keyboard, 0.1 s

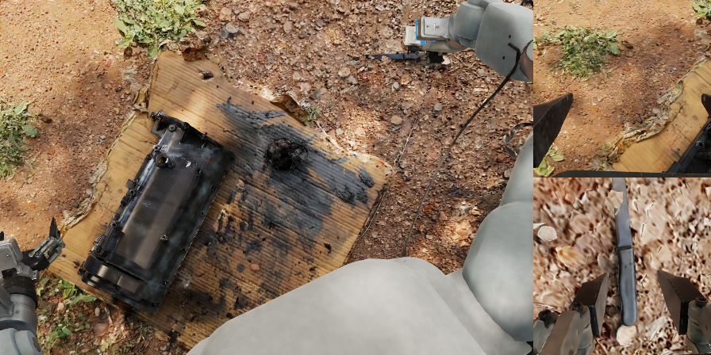R 358 1287 535, -14 97 20, 3 -20 98, 42. L -462 1107 104, -19 60 78, 96 -4 27, 101. Camera 1341, 0 98 18, 100 0 0

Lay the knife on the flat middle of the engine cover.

R> f1
